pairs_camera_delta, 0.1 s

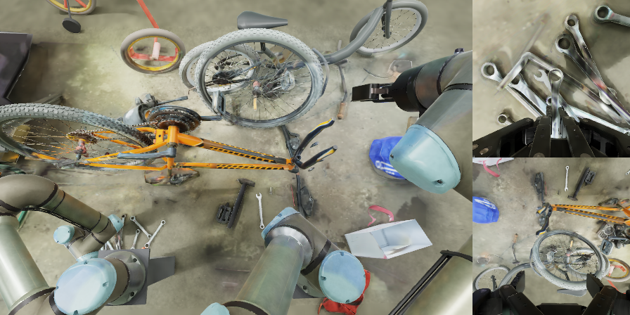R 302 -133 565, -5 -14 99, -100 1 -4, 87. L -716 421 1355, -2 34 94, 88 45 -15, 11. Camera 1471, 1 -33 -94

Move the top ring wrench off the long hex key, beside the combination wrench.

R: grip=+1 | L: position x=-8 y=+13 z=-5 rotation rx=+0.1 ry=+0.0 rz=+0.1 grip=-11
